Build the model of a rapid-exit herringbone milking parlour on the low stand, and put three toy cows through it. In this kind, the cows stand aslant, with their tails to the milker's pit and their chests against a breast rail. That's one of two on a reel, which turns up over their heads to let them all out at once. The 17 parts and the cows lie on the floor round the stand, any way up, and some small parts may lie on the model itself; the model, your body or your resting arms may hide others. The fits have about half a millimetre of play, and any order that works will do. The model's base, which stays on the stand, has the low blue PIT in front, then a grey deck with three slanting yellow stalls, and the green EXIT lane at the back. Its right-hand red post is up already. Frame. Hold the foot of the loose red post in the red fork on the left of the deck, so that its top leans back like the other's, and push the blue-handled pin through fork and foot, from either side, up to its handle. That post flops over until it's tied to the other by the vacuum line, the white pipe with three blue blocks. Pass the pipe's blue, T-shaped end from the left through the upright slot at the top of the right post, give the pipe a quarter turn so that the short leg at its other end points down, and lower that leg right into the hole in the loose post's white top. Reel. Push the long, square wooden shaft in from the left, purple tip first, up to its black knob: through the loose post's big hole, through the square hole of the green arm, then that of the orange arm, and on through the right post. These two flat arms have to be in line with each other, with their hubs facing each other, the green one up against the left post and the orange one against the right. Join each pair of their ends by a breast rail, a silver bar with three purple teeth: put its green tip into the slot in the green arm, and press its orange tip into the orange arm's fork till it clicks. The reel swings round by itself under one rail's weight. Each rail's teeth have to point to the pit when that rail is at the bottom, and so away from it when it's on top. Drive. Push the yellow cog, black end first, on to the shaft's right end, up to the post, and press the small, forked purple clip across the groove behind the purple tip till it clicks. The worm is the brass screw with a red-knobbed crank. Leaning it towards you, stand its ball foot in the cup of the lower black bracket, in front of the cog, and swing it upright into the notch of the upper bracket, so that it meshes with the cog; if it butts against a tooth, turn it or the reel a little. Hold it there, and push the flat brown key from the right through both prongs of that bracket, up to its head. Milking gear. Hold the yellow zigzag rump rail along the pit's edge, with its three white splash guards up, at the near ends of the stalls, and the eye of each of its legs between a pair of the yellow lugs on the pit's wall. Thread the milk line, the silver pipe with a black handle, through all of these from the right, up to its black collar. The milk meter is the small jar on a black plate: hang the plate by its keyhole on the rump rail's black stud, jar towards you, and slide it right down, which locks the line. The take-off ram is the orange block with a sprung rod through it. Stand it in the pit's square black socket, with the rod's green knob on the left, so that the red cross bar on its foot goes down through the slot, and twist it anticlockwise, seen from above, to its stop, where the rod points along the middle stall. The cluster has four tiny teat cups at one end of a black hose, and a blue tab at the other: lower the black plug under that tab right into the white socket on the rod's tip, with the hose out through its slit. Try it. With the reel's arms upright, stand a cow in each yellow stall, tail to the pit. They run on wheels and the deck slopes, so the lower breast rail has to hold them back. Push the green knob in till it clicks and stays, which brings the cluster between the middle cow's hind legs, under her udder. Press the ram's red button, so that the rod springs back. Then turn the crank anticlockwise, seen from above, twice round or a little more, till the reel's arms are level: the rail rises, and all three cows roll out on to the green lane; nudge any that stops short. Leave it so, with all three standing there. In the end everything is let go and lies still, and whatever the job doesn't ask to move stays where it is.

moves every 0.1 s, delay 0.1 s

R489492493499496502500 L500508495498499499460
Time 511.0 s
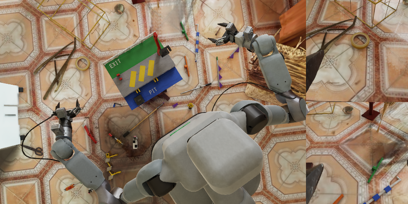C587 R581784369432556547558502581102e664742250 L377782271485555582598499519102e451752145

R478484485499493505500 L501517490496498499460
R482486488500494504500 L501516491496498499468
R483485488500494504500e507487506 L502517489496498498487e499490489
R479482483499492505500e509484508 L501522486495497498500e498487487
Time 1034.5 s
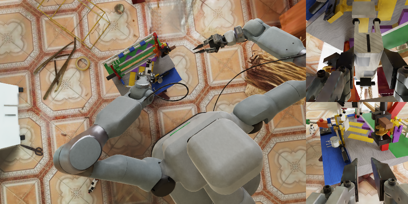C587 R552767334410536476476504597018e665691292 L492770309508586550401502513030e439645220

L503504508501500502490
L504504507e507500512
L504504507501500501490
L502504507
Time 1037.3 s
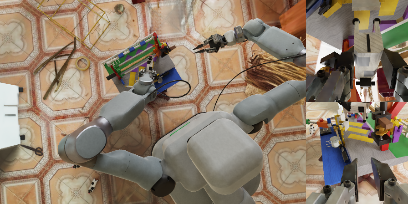C587 R552767334410536476476504597018e665691292 L493773313506586551401499513030e442646227

L501511501501500500490
L503521502502500500490
L500527499498500499490
L498524500496500498490
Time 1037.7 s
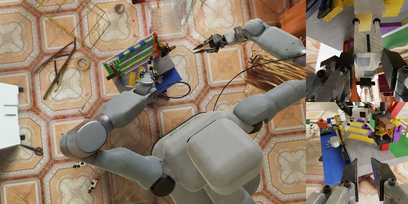C587 R552767334410536476476504597018e665691292 L494778314507585552401500513030e442649230

L496517502497499498490e493516506
L497514501496499498490e492515503
L498511502495499497490
L498508504496500497490
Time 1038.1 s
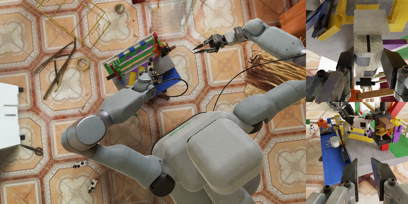C587 R552767334410536476476504597018e665691292 L494785314509588547401504513030e440655233

L497507503497500498490
L497507502496499498490
L497505500
L498504501e494509500
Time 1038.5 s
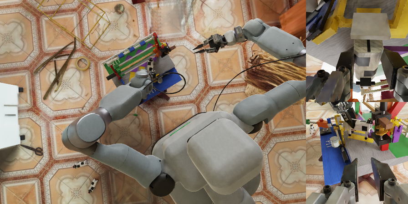C587 R552767334410536476476504597018e665691292 L494788315512590543401508512030e439657234

L499507500e494511500
L499507499
L499505497
L499502498
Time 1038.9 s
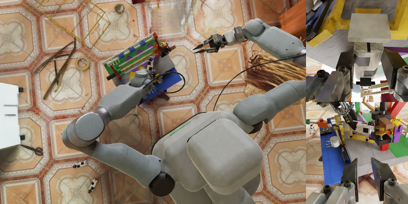C587 R552767334410536476476504597018e665691292 L494789316513590542401508512030e438660234

L498501499
L498501499
L498501498
L499501498
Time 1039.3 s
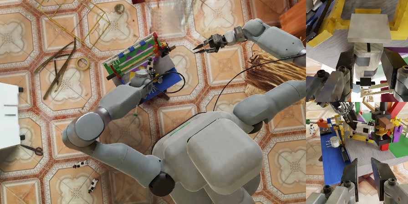C587 R552767334410536476476504597018e665691292 L494790316512590543401508512030e438660235

L499501498
hold
hold
L500500500500500500514
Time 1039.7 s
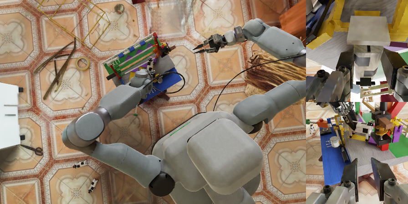C587 R552767334410536476476504597018e665691292 L493790316512590542401508512030e438660234

L500500500500500500509
L500500500500500500507
hold
hold
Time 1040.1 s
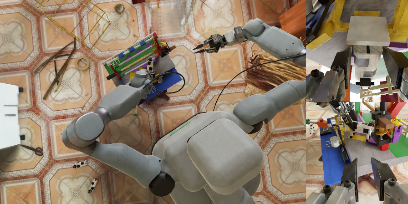C587 R552767334410536476476504597018e665691292 L493790316512590542401508512038e438660234

hold
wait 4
L500500500500500500463
L500500500500500500463
L500500500500500500471
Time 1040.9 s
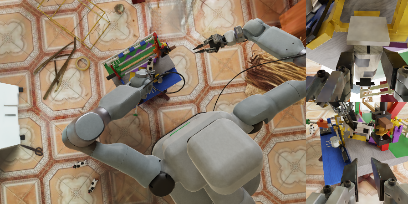C587 R552767334410536476476504597018e665691292 L493790316512590542401508512030e438660234

L500500500500500500471
L500500500500500500471
hold
hold
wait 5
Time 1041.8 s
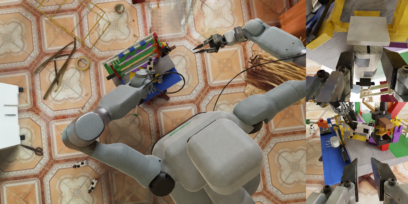C587 R552767334410536476476504597018e665691292 L493790316512590542401508512030e438660234

hold
hold
hold
hold
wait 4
